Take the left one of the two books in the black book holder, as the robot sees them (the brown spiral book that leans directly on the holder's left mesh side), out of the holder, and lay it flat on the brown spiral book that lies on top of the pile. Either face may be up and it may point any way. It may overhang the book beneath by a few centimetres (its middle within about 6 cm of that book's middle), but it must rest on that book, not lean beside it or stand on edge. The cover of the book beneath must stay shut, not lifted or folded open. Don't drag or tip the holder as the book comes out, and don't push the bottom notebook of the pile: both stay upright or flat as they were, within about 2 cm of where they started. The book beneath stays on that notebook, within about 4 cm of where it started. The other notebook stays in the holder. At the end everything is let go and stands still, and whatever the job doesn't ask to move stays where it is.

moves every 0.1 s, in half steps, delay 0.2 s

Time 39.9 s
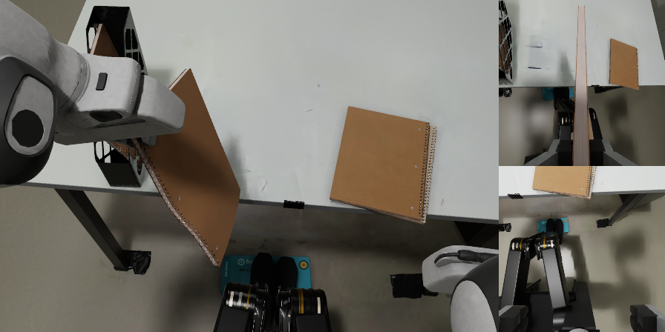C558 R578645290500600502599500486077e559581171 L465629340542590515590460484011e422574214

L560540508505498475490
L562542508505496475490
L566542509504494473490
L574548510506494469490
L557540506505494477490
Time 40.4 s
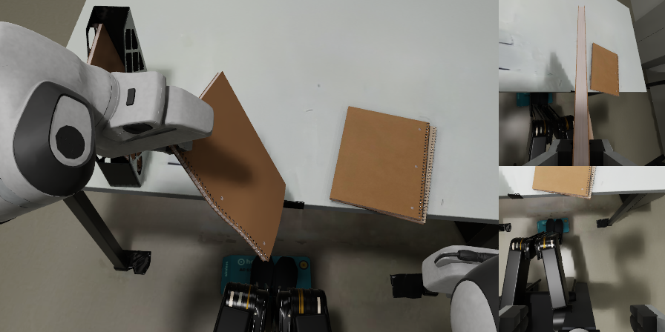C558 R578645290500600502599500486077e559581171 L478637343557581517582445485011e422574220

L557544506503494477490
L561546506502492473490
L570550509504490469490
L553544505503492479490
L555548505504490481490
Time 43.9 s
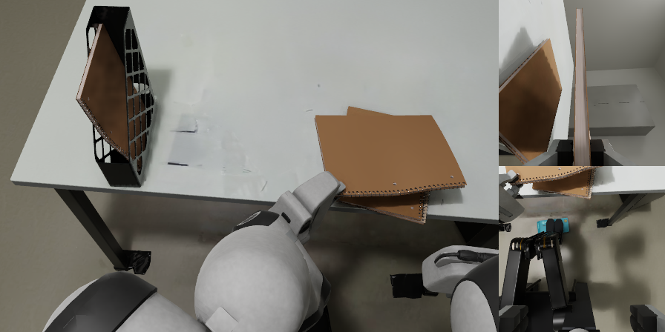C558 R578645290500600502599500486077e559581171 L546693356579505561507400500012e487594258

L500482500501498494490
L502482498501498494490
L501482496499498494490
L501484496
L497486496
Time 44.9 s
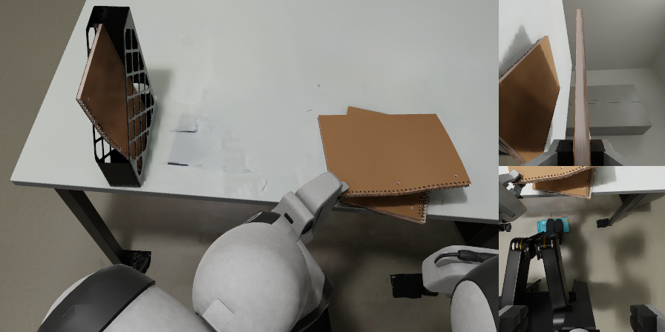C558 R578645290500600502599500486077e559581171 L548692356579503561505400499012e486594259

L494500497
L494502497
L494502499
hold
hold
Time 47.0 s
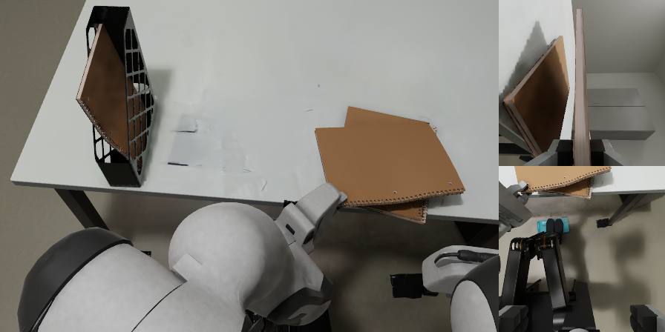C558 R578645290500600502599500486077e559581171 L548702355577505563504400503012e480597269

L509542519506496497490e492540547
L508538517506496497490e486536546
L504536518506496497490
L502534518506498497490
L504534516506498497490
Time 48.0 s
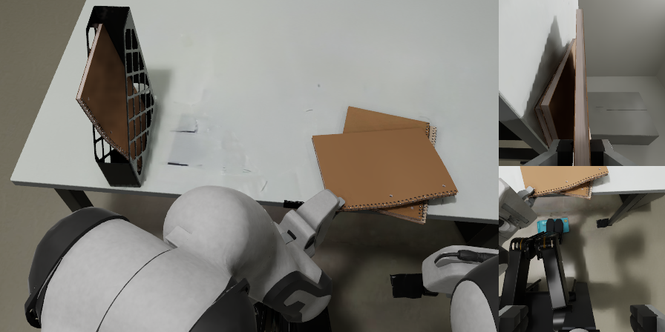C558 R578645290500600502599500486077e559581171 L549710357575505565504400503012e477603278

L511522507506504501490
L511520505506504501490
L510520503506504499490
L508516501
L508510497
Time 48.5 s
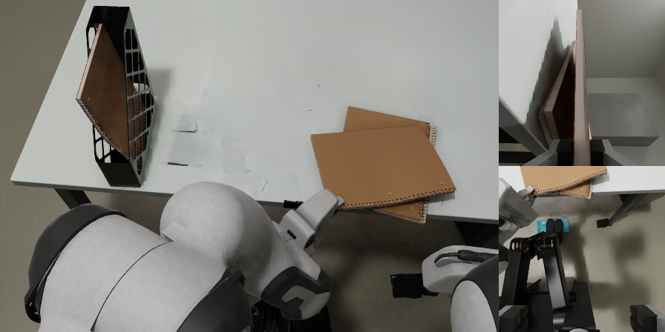C558 R578645290500600502599500486077e559581171 L549711358575504566503400502012e476604280

L505504495502506502490
L505498493500506502490
L505494491500506502490
L505494489500506502490
L505494489500506502490
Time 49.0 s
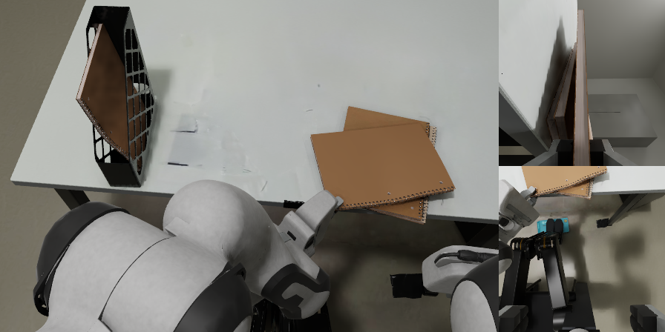C558 R578645290500600502599500486077e559581171 L549713359574502567502400501012e476607282

L505494489500506502490
L505494489500506502490
L505494489500506502490
L505494491501506504490
L503494492501506504490
L501496494
L499496496
L497498496
L497500496
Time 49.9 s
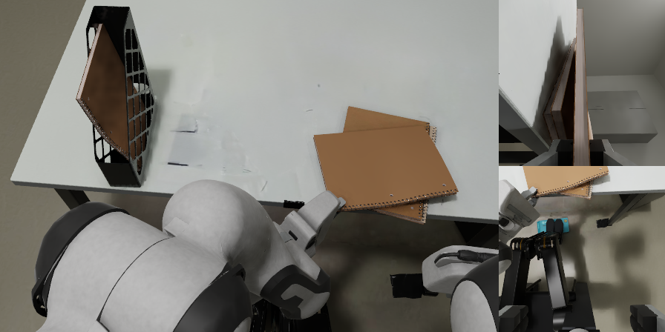C558 R578645290500600502599500486077e559581171 L550713358576503565504400500012e476606282

L495500497
L495502497
L498502498
hold
hold
hold
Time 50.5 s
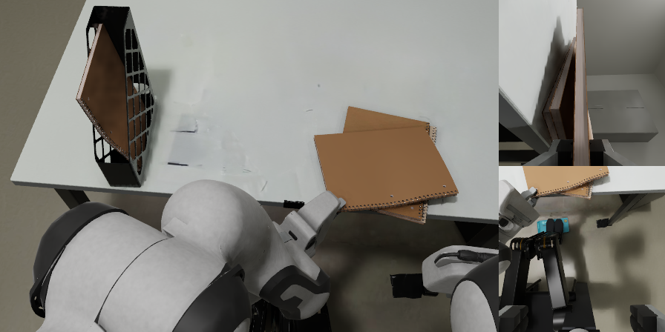C558 R578645290500600502599500486077e559581171 L550712358576503565504400501012e476606282

L498506500500500498523
L498512500500500498523
L498512500500500498521
L500512500e492510513
L482512484e480502513
L464512471
L446510457
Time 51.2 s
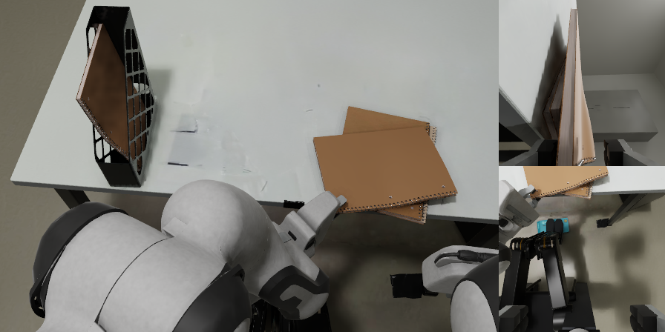C558 R578645290500600502599500486077e559581171 L550713357577503564504400500035e475605282

L437504450
L432482445e443460494
L431464441e435446483
L429442441
L427428441
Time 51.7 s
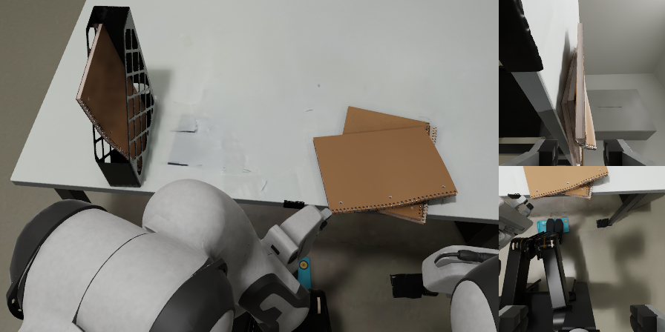C558 R578645290500600502599500486077e559581171 L541714350577503564504400501034e471602281

L450442456
L472462470
L490482483
L499498494
L502508502
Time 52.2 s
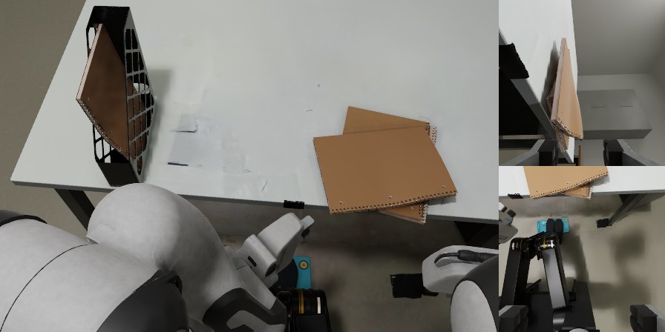C558 R578645290500600502599500486077e559581171 L531703342577503564504400500034e463592274

L503508504
L501508506
L501510506
L501510506
L503510504
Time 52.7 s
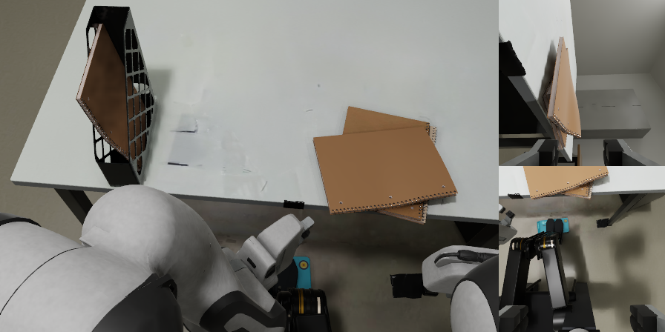C558 R578645290500600502599500486077e559581171 L531702341577503564504400500034e462591273

L505508503
L505504505
L505502505
L503500506
L503500504
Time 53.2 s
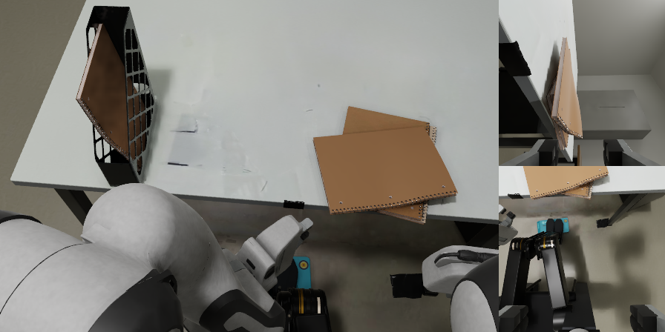C558 R578645290500600502599500486077e559581171 L531704341576503565503400501034e462591274

hold
hold
hold
hold
hold
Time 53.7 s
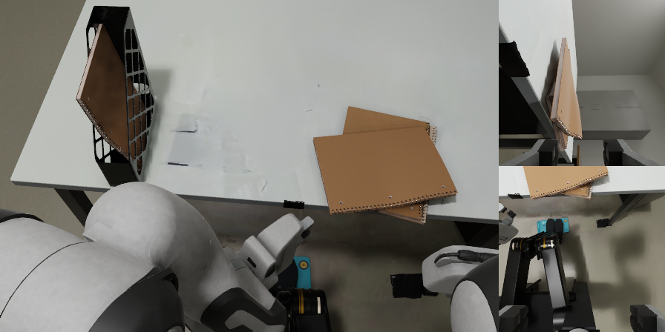C558 R578645290500600502599500486077e559581171 L531704342576503565503400501034e462592275

hold
hold
hold
hold
hold
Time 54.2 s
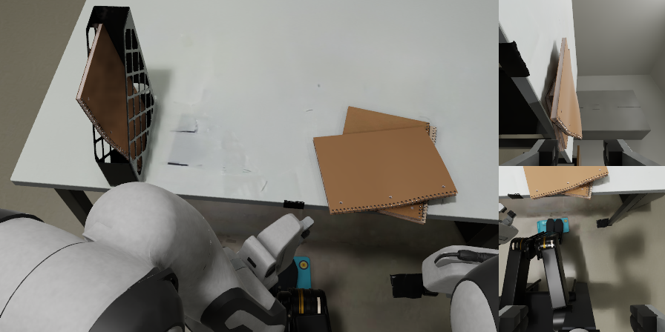C558 R578645290500600502599500486077e559581171 L531704342576503565503400501034e462592275

hold
hold
hold
hold
hold
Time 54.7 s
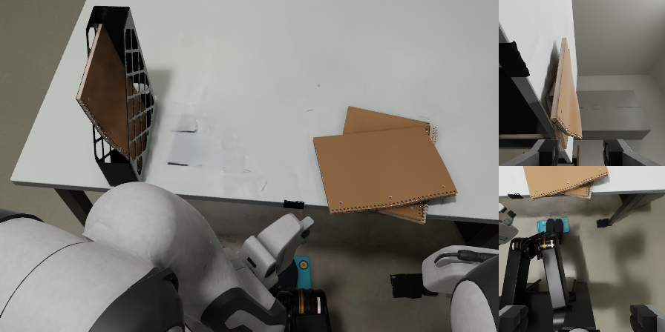C558 R578645290500600502599500486077e559581171 L531704342576503565503400501034e462592275

done
